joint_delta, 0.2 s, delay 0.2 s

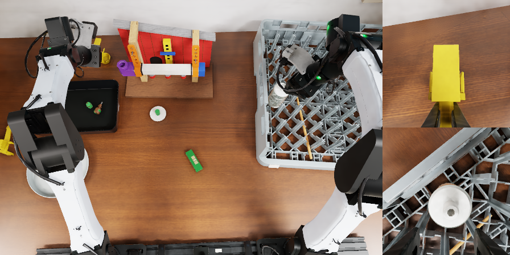R joints -9 116 105 -67 -16 -54, 442 -277 147, 24 24 -94, 72 -70 1, 46. L joints 11 142 121 -30 12 16, 624 327 78, 64 -11 -76, -17 -99 0, 10. Camera 70 27 792, 36 -1 -93, -4 -100 0

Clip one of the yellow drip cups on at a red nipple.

R500500500500500500501 L495378396485494494490
